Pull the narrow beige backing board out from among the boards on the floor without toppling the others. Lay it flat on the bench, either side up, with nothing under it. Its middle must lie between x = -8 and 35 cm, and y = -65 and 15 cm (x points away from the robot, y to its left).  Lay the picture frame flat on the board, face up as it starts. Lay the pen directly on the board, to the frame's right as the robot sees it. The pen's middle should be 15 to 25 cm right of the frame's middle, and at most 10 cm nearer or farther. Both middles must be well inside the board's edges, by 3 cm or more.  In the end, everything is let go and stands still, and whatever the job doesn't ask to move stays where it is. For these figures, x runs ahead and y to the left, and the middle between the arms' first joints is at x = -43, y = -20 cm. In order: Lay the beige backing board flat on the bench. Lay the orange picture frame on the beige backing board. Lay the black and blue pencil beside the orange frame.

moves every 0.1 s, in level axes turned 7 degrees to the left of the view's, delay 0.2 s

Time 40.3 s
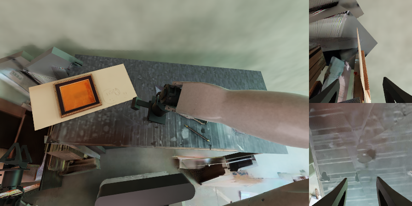C566 R533571309476597505527502596039e617458252 L398591300503497600513401497058e449637161

R521497493501505499500e506494476
R527498490501505499500e505492470
R536497487500507498500
R520495492501504499500
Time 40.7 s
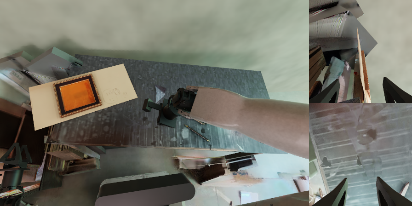C566 R546572305478597507535502593039e624457242 L398591300503497600513401497058e449637161

R520496492501504499500
R528498490500505499500e506496470
R536500486499507499500e506496464
R521495493501504499500
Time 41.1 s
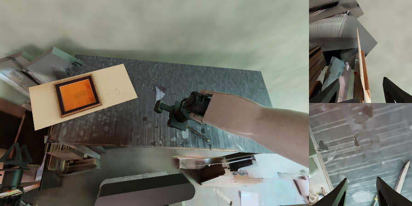C566 R557571301480598507543502590039e627456231 L398591300503497600513401497058e449637161

R518495493502504499500
R527497490501505499500
R535500486499507499500e503498465
R519496492501504500500e493493476
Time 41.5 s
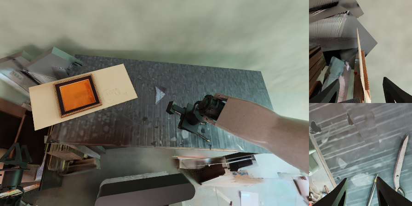C566 R568571298482598509549501587039e629455221 L398591300503497600513401497058e449637161

R520496493502504498500
R527497490501505498500
R533498488500507498500
R520496493500504499500
